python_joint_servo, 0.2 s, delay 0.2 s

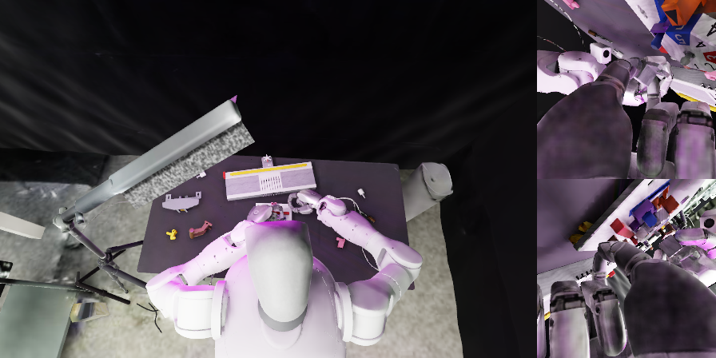R joints 51 -45 14 83 -90 -2 8, 429 -53 38, -14 65 -75, -98 -21 0, 0, tips -36 -92 191, -38 -96 191, -26 -79 97, -5 -80 91, 14 -85 82. L joints 22 -38 34 108 -114 -10 -25, 369 -18 79, 10 -71 -70, 99 10 4, 17, tips -40 89 190, -40 116 192, -22 83 95, -3 85 90, 15 90 78. Camera 7 29 1301, 40 1 -91, 1 -100 -1
right.servo_j([0.896, -0.789, 0.239, 1.450, -1.572, -0.035, 0.142])
right.gripper.move(0.000)
right.move_thumb(-0.036, -0.092, 0.191)
right.move_index(-0.038, -0.096, 0.191)
right.move_middle(-0.026, -0.079, 0.097)
right.move_ring(-0.005, -0.080, 0.091)
right.move_little(0.014, -0.085, 0.082)
left.servo_j([0.386, -0.671, 0.595, 1.893, -1.995, -0.172, -0.430])
left.gripper.move(0.017)
left.move_thumb(-0.040, 0.089, 0.190)
left.move_index(-0.040, 0.116, 0.192)
left.move_middle(-0.022, 0.083, 0.095)
left.move_ring(-0.003, 0.085, 0.090)
left.move_little(0.015, 0.090, 0.078)

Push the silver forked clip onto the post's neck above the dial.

left.servo_j([0.364, -0.664, 0.606, 1.891, -1.992, -0.183, -0.443])
left.gripper.move(0.000)
